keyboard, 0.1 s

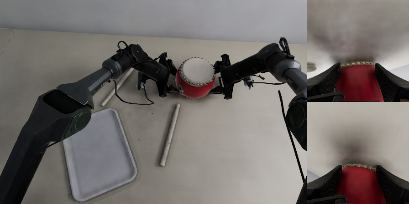R 218 592 403, -53 83 18, -5 18 -98, 68. L 82 594 408, 69 72 7, 4 -13 99, 70. Camera 619, 0 88 48, 100 0 0

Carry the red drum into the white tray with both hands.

R> x1 L> x1
